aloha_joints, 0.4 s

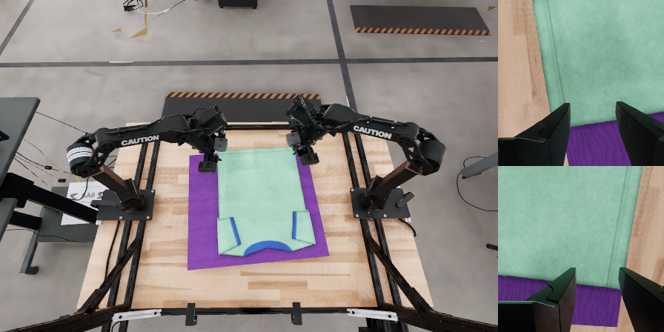R joints -33 90 71 -52 -7 -47, 176 -160 152, 7 32 -94, 96 23 15, 31. L joints 27 92 70 -45 6 34, 155 123 147, 9 -38 -92, -98 11 -15, 31. Camera -253 8 928, 42 0 -91, -1 -100 -1
[0.473, 1.605, 1.222, -0.788, 0.097, 0.594, 0.39, -0.573, 1.575, 1.237, -0.910, -0.119, -0.824, 0.38]

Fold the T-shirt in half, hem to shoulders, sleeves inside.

[0.516, 1.622, 1.231, -0.781, 0.103, 0.573, 0.40, -0.607, 1.604, 1.262, -0.911, -0.121, -0.790, 0.40]
